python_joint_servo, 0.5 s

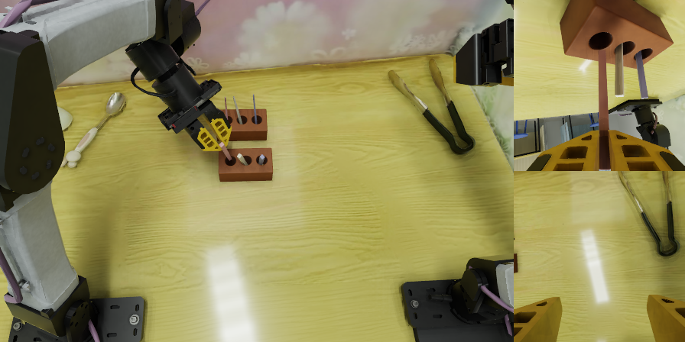R joints 3 71 83 -78 -6 6, 258 -278 266, 40 12 -91, 0 -99 -13, 59. L joints -24 115 90 -81 40 -49, 256 81 120, -45 -50 -74, 57 -80 20, 6. Camera -44 45 634, 43 -4 -90, -5 -100 2
right.servo_j([0.053, 1.244, 1.445, -1.353, -0.102, 0.104])
right.gripper.move(0.059)
left.servo_j([-0.413, 2.015, 1.577, -1.405, 0.694, -0.853])
left.gripper.move(0.006)

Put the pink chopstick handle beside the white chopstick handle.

right.gripper.move(0.060)
left.servo_j([-0.413, 2.042, 1.582, -1.399, 0.692, -0.855])
left.gripper.move(0.000)
